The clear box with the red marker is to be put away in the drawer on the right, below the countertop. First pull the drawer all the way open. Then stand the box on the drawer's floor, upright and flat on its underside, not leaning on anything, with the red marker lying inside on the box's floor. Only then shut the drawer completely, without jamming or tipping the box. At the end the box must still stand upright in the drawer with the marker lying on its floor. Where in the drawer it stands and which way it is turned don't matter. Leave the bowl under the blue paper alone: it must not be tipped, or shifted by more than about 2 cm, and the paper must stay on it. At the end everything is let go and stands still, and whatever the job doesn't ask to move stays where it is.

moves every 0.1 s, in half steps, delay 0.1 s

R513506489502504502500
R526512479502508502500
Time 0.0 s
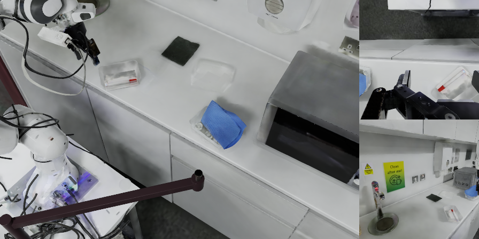C556 R418752477520596481422527557087e348700386

R548520463505516507500
R567526450507522507500
R565524454508520505500
R569524451506520503500
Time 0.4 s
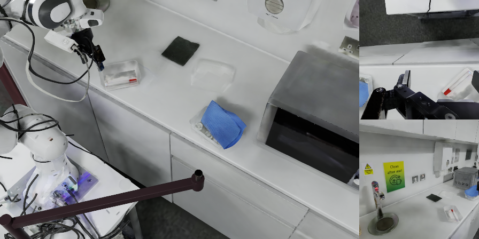C556 R424754473515597482426523563087e348700387

R569526449506518503500
R576528445508520505500
R563522456506514503500
R565524454506516505500
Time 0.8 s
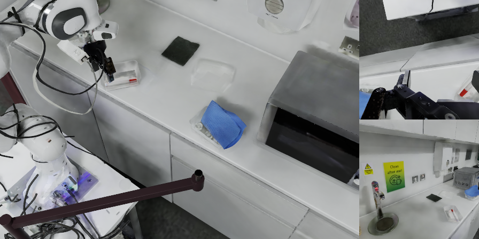C556 R433758466509598484433518572087e348699387

R569526455506516505500
R578530447505520507500
R565524456504514504500
R567526454504516504500
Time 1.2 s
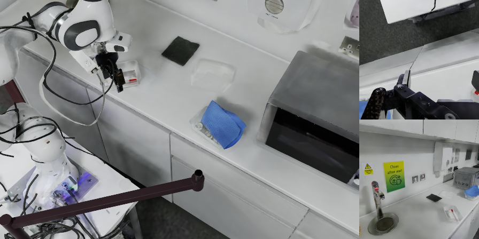C556 R441762459504599487440513579087e348698389

R571526453504518504500
R580528446505520507500
R567522456503516506500
R569522455503516506500
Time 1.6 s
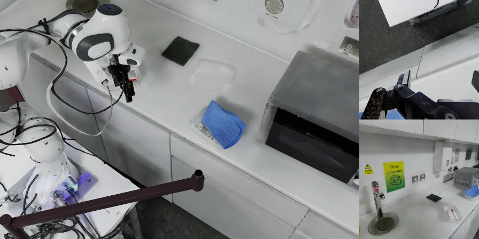C556 R449766452500599490448509585087e351696392

R575520453503518506500
R586522446503520506500
R573516455502516504500
R575516453501516506500
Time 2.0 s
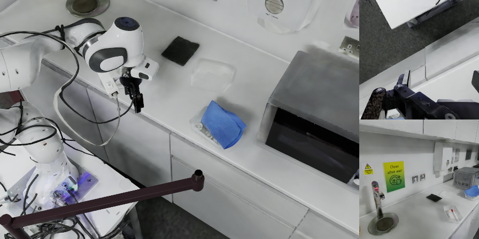C556 R458770446495600493457504590087e355694395

R577518451503518506500
R586520446505520509500
R573516457505516507500
R575518457505516507500
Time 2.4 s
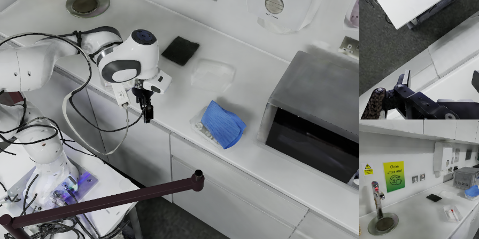C556 R466774438492600496467501594087e361691399

R576520459507518509500
R585522454509522509500
R572518461507518507500
R574522459507518507500
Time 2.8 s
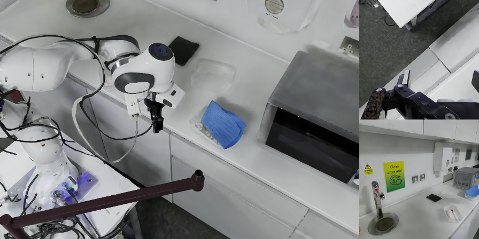C556 R475777432488599500476497597087e369689403

R578526460509520507500
R585532456514522505500
R572526463510518505500
R574532461512520503500
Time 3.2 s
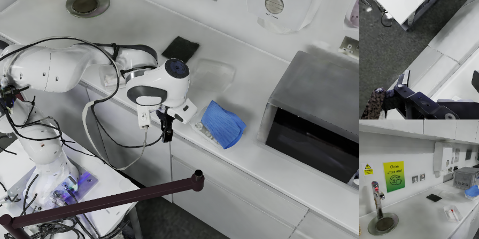C556 R483782426485599506487492599087e378688408

R578536464514522501500
R587544458518524500500
R589554457522526498500
R589562457522528496500
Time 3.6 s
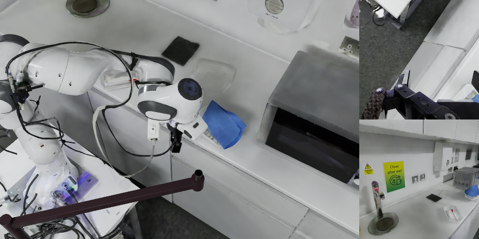C556 R492787421485598516499484599087e387688412

R578556464520524496500
R576562467523526492500
R575566473527528489500
R560552478521522490500
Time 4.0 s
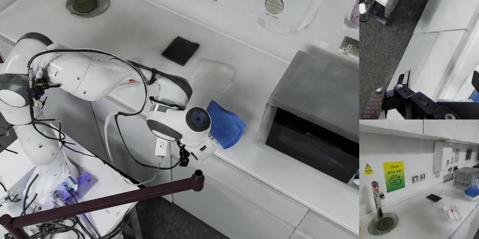C556 R501797417491595530513471595087e398690417

R554558479523522488500
R556562485526524484500
R555570491532526479500
R547582493534528477500
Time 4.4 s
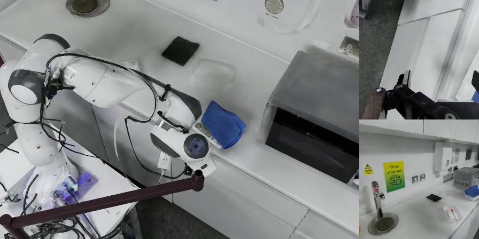C556 R508805416501590544523457587087e406693420

R539588496535528475500
R536588500535530475500
R534586501535530475500
R536584502535530473500
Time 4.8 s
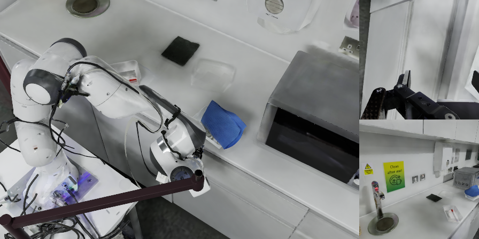C556 R514817416518578559530438573087e415697421

R534580501533528475500
R532576501533526475500
R531566507530520479500
R531556511528516479500
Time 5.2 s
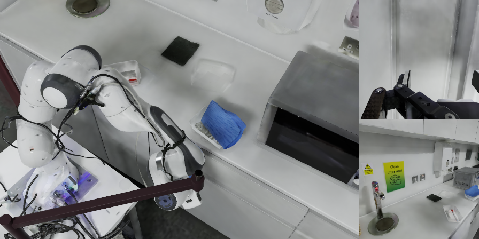C556 R518829417536565567533424556087e425703421

R534546518524512482500
R538538524520510484500
R543530530518506486500
R547524537513502487500
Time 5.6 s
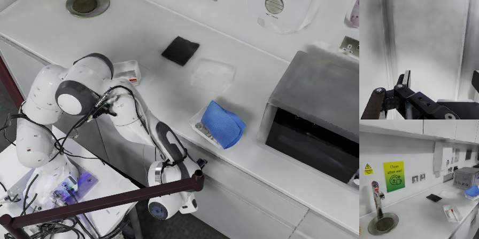C556 R520837420545555571531416545087e432709420

R545520537511500489500
R543516532509500489500
R539514528507500491500
R536512524505500492500
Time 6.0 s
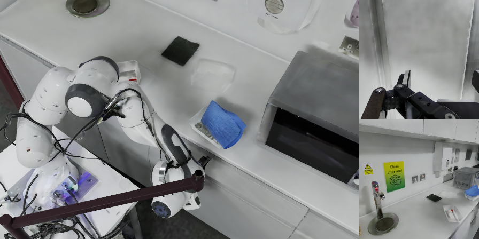C556 R524841426547550573529413541087e436713421

R531508515505500492500
R527508513503500494500
R525508511503500494500
R525510511503500494500
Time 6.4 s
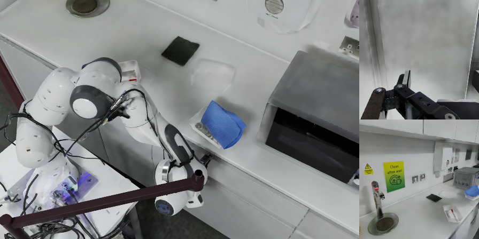C556 R527843429547549573528413540087e438715422

R521506508503500494500
R520510504
R516514502
R516516500501500494500
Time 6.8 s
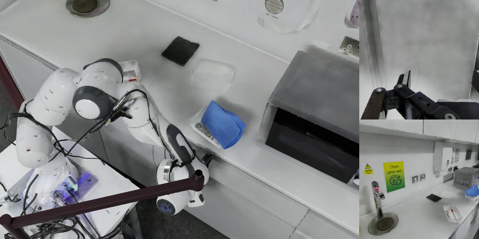C556 R528844431547549574528413540087e439716422

R516516500
R514516499
R514516499
R514516499
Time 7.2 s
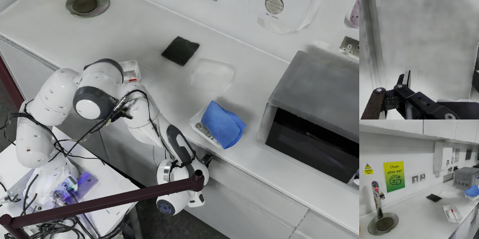C556 R528844431548548574527412540087e439716422

R514516499
R514516499
R514516499
R514516499
R514516499
R502528502498500500500
R487540505496498504500
R480558498491498505500
R473578491489498509500
R468586483487500511500
R462596474485500513500
R455596463483500512500
R450598453483502512500
R441598442483502512500
R435596431483502512500
R422596414480500514500
R426596418480500516500
R419596409478500518500
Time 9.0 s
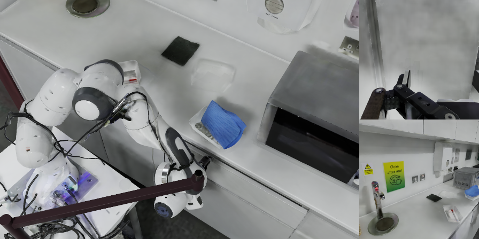C556 R526844428548547574526412539087e439716421

R412594399474500521500
R420594412476500520500
R413592403474500521500
R424592418476500520500
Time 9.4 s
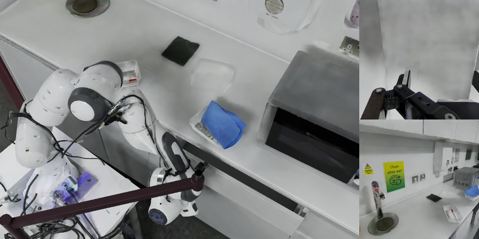C556 R521844420548550572528413541087e438715419

R417592409474500521500
R410590399472498523500
R418590411472498523500
R411590401472500523500
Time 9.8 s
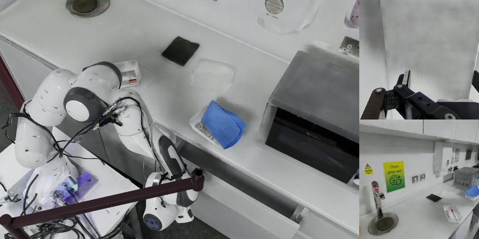C556 R516844413546553571530415544087e437713417

R406588394469500525500
R416588411472500523500
R411586403471500525500
R408586396469500525500
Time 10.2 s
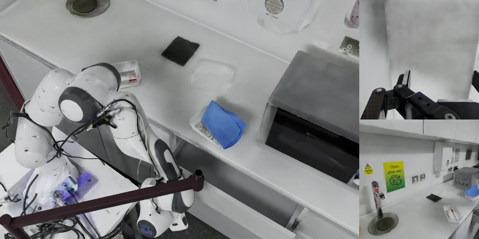C556 R511844405545557568532418548087e435712415

R416586413472498523500
R413584407471500525500
R413584407471500525500
R416582413471498525500
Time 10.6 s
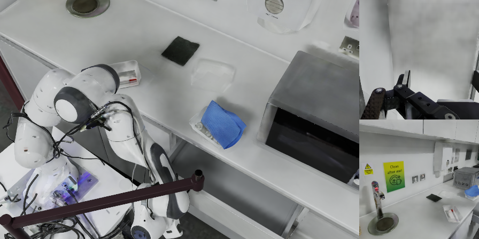C556 R506844397543561566534421551087e434710413

R418582415471500525500
R421582422473500525500
R425582428474500523500
R428582435476498524500
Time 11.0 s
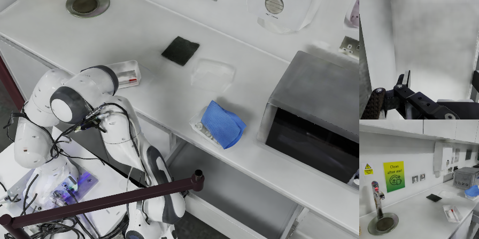C556 R501844390542565563536424554087e432709412

R435582443476498522500
R437582447478498522500
R439582450478498522500
R439580448478498522500
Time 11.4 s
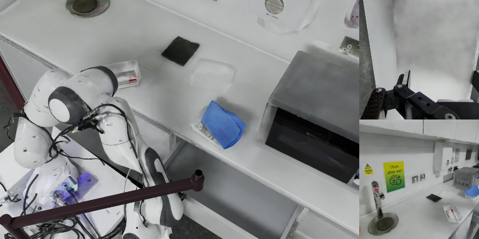C556 R499844387541566562537425555087e432709411

R435580443476498524500
R432580439476498524500
R432580439476498524500
R432580439478500524500
R432580439478500522500
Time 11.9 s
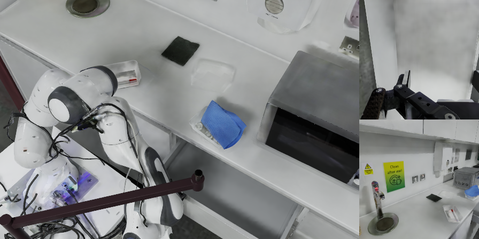C556 R499844386541567562537426556087e431708411

R432580439478500522500
R432580439478500522500
R432580439478500522500
R432580439478500522500
R432580439478500522500
R432580439478500522500
R448560455482500516500
R467540471489500511500
R483522486495500506500
R500502502500500500500
R498486500496500504500
R498470498489500507500
R496440498479500514500
R496410498472502519500
R493376507466498523500
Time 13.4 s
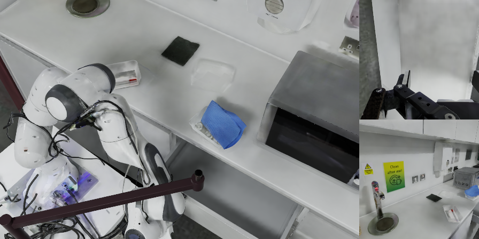C556 R499842385537573558539431561087e428706412

R488354517462496522500
R480356540466484515500
R472366563475474508500
R464394581486464501495
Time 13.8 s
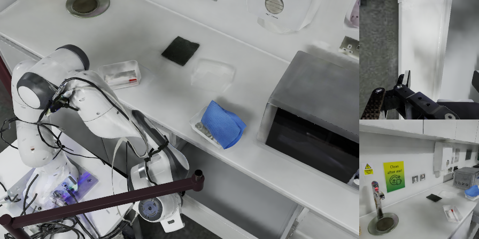C556 R499825386523587544542450576087e412695416

R459418584492458495495
R459434584495454493494
R459442586497452494500
R461444591498448496500
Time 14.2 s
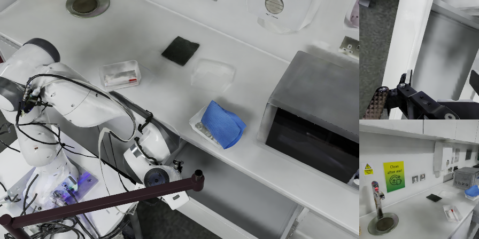C556 R495813397514589542523455586081e396690412

R463442591498448496500
R463442589498446496500
R463442587498444496500
R461444587498444496494
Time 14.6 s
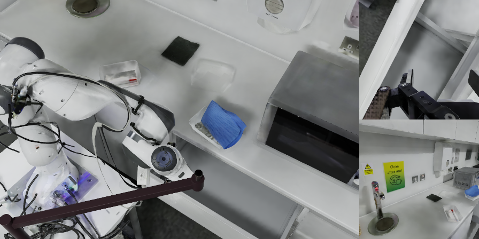C556 R491806410504590543500457590079e388688410

R461446587498444496494
R472458561498458496500
R472460560498458496500
R472460563498456496500
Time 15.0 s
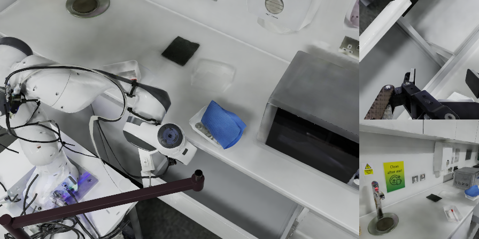C556 R486800423495591542478458588073e383688409

R475466552498462498500
R474464562498460498500
R473464568496458498500
R476468558498462498500
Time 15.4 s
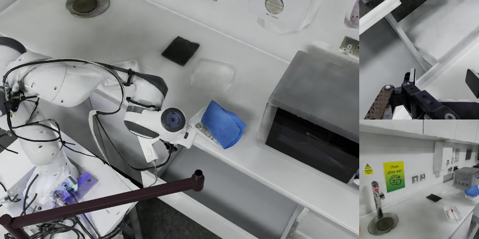C556 R483797432489591539462459583073e381688409

R475470566496460498493
R473472570496458498493
R476474564496462498494
R475476572496460498500
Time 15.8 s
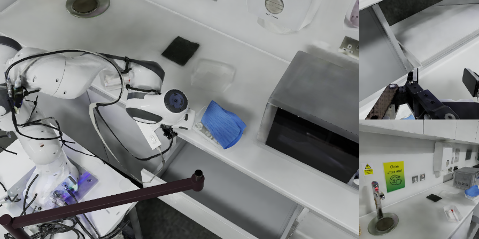C556 R479795443483592536447461575066e381688410

R473478574496458498500
R473480572496460498500
R472484576496460498493
R474486578496458498493
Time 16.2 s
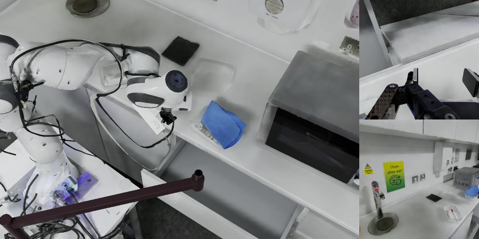C556 R475793456478592531434462565065e381688411

R477488574496460498495
R478490576494460497500
R480494578494458497500
R483496573494460499500
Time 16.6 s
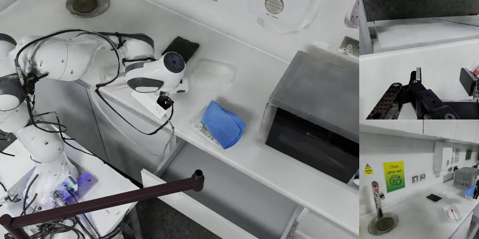C556 R470792468475593526422464552059e382688413

R482496577494458499495
R484496579494458499495
R484496577494460499495
R484496581494460499500
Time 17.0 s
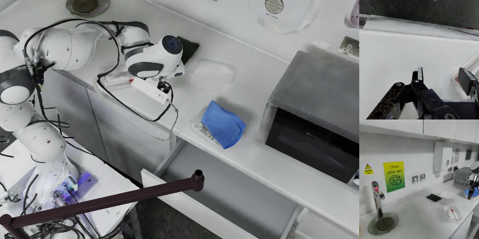C556 R466792481471594520413466537054e385688418

R484494583494458499500
R486494579494460499500
R486494583494458499494
R487494585494458499494
